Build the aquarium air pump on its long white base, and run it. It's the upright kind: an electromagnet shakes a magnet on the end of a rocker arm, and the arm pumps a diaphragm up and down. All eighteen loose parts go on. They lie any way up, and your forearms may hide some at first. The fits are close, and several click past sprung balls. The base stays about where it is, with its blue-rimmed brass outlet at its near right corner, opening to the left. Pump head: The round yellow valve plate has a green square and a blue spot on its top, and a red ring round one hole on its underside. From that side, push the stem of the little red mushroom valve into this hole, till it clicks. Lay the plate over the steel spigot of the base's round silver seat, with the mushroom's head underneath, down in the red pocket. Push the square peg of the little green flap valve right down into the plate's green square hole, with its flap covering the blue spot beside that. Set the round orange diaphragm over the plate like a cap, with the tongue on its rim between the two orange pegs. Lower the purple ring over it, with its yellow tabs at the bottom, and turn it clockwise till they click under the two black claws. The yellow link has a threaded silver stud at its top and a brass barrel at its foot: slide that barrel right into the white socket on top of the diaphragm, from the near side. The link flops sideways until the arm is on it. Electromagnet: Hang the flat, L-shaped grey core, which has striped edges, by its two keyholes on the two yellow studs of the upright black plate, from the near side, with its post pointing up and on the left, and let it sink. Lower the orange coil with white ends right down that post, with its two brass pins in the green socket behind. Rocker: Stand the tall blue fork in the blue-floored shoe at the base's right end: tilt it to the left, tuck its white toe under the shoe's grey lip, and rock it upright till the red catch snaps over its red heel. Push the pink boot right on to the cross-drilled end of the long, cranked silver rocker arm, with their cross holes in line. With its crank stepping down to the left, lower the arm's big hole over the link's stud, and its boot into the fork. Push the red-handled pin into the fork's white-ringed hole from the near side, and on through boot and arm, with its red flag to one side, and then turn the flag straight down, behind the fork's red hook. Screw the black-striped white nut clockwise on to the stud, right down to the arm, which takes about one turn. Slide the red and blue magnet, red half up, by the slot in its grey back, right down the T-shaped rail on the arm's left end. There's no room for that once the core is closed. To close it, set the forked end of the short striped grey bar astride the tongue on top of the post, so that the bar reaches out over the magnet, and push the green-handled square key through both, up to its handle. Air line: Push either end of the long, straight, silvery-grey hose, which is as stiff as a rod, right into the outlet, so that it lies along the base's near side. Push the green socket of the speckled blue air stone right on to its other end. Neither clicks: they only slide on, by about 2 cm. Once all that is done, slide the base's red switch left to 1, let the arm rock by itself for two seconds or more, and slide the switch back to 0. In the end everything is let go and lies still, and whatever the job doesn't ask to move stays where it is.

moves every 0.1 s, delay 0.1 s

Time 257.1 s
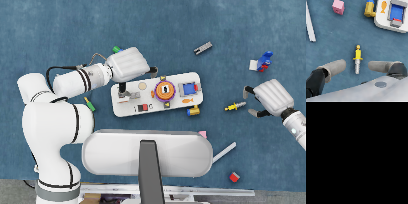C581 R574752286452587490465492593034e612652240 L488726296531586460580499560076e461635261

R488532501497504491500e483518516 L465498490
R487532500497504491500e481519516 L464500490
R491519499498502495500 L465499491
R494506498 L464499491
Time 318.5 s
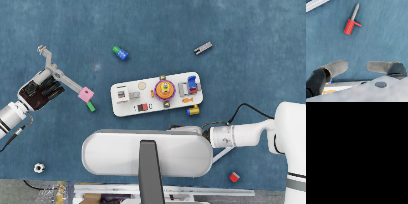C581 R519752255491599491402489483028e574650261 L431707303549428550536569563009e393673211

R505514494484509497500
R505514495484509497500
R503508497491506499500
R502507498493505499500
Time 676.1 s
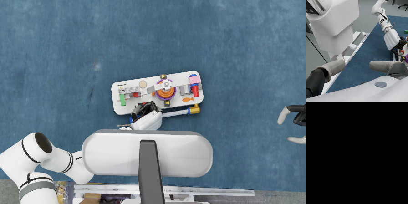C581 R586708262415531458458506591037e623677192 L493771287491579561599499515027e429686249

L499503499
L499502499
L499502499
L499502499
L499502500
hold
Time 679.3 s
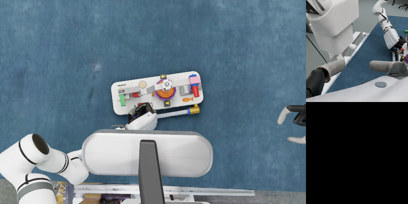C581 R586708262415531458458506591037e623677192 L489772286491579561599500514013e427686248

hold
hold
hold
hold
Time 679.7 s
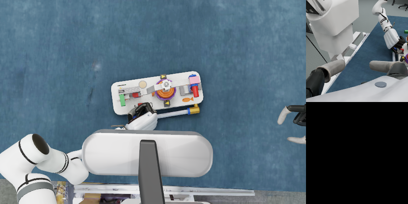C581 R586708262415531458458506591037e623677192 L489772286491579561599500514013e427686248

hold
hold
hold
hold
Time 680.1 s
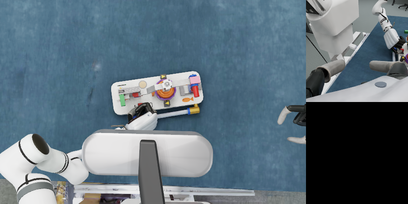C581 R586708262415531458458506591037e623677192 L489772286491579561599500514013e427686248

hold
hold
hold
hold
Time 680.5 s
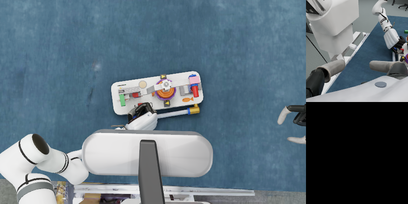C581 R586708262415531458458506591037e623677192 L489772286491579561599500514013e427686248

hold
hold
hold
hold
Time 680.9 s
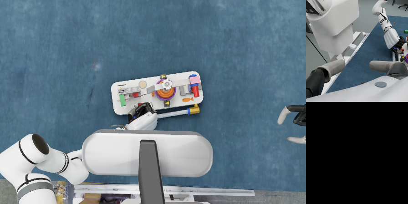C581 R586708262415531458458506591037e623677192 L489772286491579561599500514013e427686248

hold
hold
hold
hold
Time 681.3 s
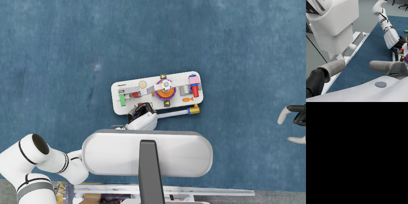C581 R586708262415531458458506591037e623677192 L489772286491579561599500514013e427686248

hold
hold
hold
hold
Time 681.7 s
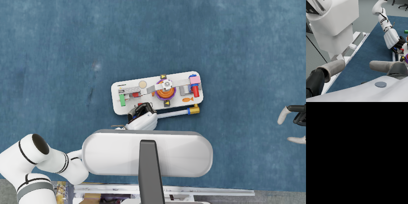C581 R586708262415531458458506591037e623677192 L489772286491579561599500514013e427686248

hold
hold
hold
hold
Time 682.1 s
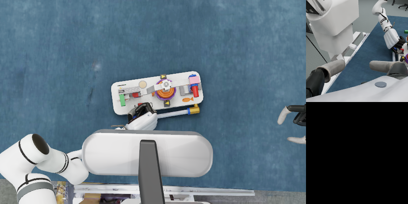C581 R586708262415531458458506591037e623677192 L489772286491579561599500514013e427686248

hold
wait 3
L502499501
L505499501
L506499501
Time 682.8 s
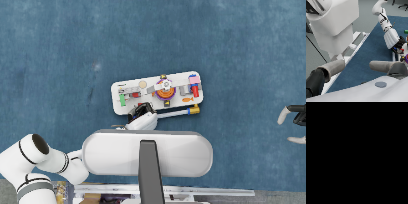C581 R586708262415531458458506591037e623677192 L489772286491579561599500514013e427686248

L507499501
L508499502
L508499502
L505499501
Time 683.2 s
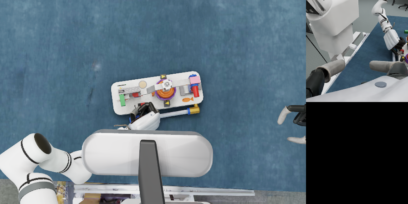C581 R586708262415531458458506591037e623677192 L492772287491579561599500514013e428686249

L502499501
hold
hold
hold
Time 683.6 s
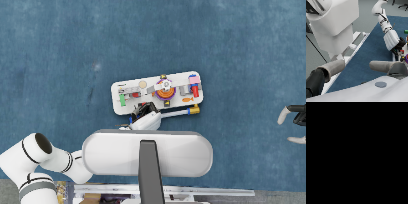C581 R586708262415531458458506591037e623677192 L492772287491579561599500514013e428686249

hold
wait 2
L502499500
L502499500
hold
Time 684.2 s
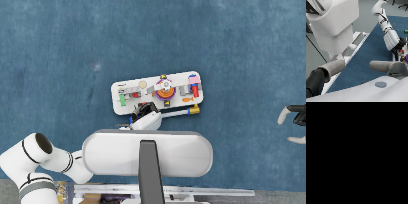C581 R586708262415531458458506591037e623677192 L492772287491579561599500514013e429686249

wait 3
L501499500500500500524
L501499500500500500524
L501500500500501500516
L498502500500500501505
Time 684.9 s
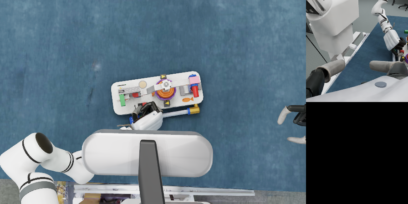C581 R586708262415531458458506591037e623677192 L493772287492579561599499514027e429686249

L497502500
L498502499
L499502499
hold
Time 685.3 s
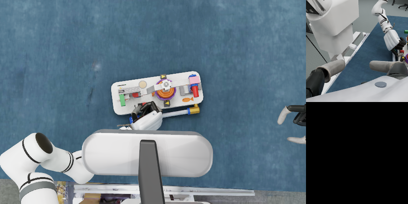C581 R586708262415531458458506591037e623677192 L493772287491579561599500514027e428685249

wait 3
L501485495
L502469489
L499453491
L494446495
L489442500
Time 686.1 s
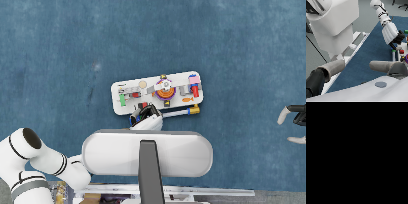C581 R586708262415531458458506591038e623677192 L492760283491579561599501514027e424677251

L488443501
L487448503
L487452502
L474456500
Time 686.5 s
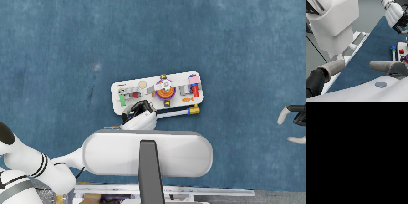C581 R586708262415531458458506591038e623677192 L487738283491579561599500514027e417657252

L461458499e477443473
L456475500e478459472
L460490500
L460498500
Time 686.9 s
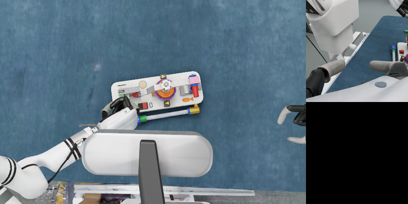C581 R586708262415531458458506591038e623677192 L471726283492580560599500514027e409639244

L475498502
L475498501
L470498500
L460499501
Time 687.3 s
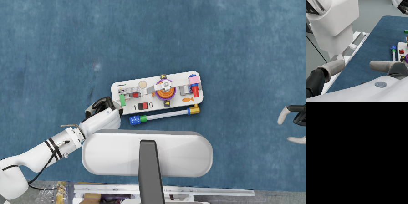C581 R586708262415531458458506591038e623677192 L462725283492580560599499514027e406637240

L476498501
L476498501
L470498500
L463500501
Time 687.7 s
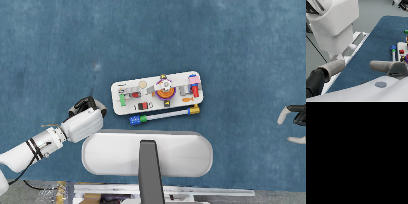C581 R586708262415531458458506591038e623677192 L448725283491580560599500514027e404636237

L476499500
L482498500e494501491
L483498500
L482497502
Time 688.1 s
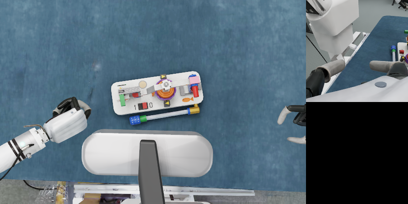C581 R586708262415531458458506591038e623677192 L439726283491579560599500515027e401637234

L486496502
L489497501
L491498500
L493499500
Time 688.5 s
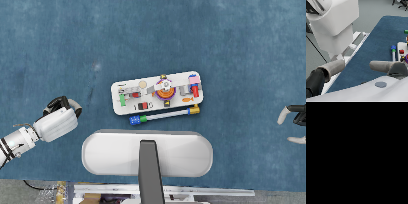C581 R586708262415531458458506591038e623677192 L434725283491579561599500515027e400637233

L493499500
L493499500
L493499500
L497499500
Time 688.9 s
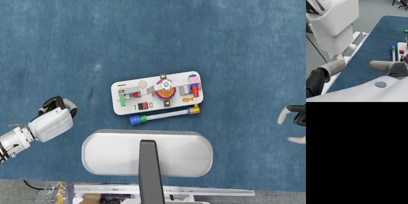C581 R586708262415531458458506591038e623677192 L431725283491579561599500515027e400638233

hold
hold
hold
hold
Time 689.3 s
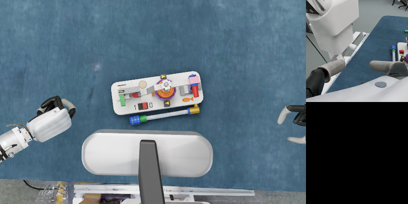C581 R586708262415531458458506591038e623677192 L430725283491579561599500515027e400638232

hold
hold
hold
hold
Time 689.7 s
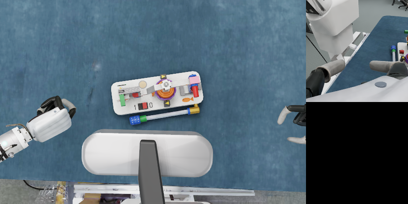C581 R586708262415531458458506591038e623677192 L431725284491579561599500514027e400638232

hold
hold
hold
hold
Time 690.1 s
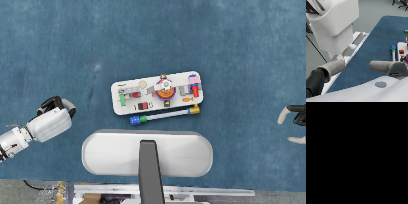C581 R586708262415531458458506591038e623677192 L431725283491579561599500514027e400638232

hold
hold
hold
hold
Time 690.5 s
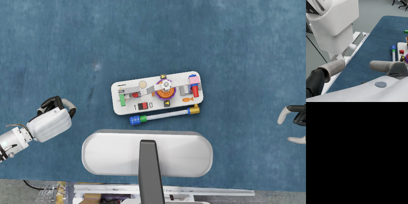C581 R586708262415531458458506591038e623677192 L431725283491579561599500514027e400638232

done
